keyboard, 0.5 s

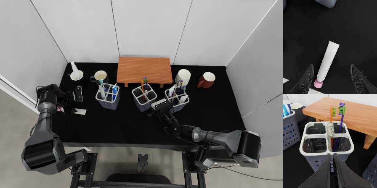R 82 729 364, -41 41 82, 89 -2 45, 3. L -351 745 354, 5 98 20, 27 18 -95, 63. Camera 883, 2 87 50, 100 -2 0

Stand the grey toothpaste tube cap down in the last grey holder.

R> a1 f2 w1 L> a27 f18 w10 k8 e10 j14
